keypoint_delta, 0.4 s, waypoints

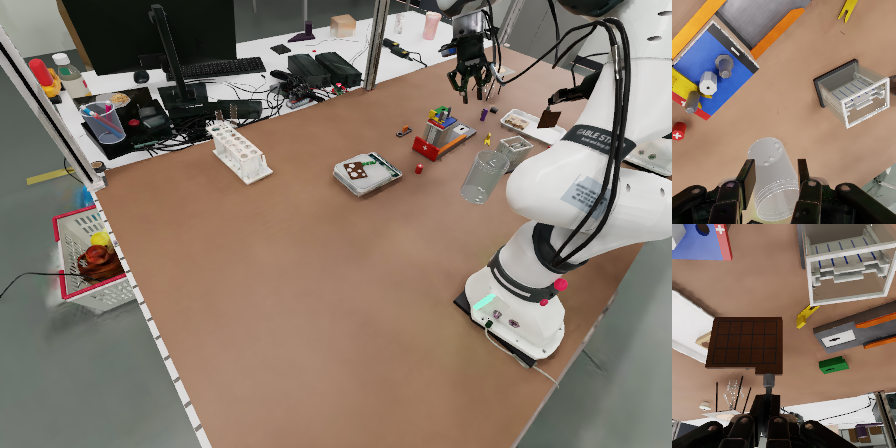R 747 440 975, -17 71 68, -97 0 -24, 10. L 465 440 948, 32 88 -35, 95 -30 10, 40. Camera 672, 6 75 66, 100 -8 0

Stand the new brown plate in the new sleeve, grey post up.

R437526421447452526469452525 L500500500504499501496502500
